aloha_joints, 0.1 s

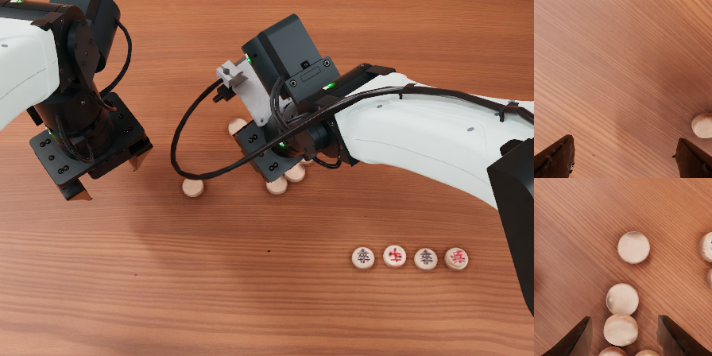R joints 37 112 70 -19 -3 -6, 365 31 52, 36 33 -87, 68 -73 0, 42. L joints -8 100 69 -59 0 -45, 302 209 85, 0 0 -100, 61 -79 0, 57. Camera -7 20 707, 44 1 -90, 1 -100 0
[-0.143, 1.740, 1.198, -1.034, 0.002, -0.784, 0.63, 0.649, 1.953, 1.228, -0.339, -0.057, -0.102, 0.46]

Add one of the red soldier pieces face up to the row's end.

[-0.143, 1.740, 1.198, -1.034, 0.002, -0.784, 0.64, 0.651, 1.962, 1.223, -0.339, -0.068, -0.099, 0.47]
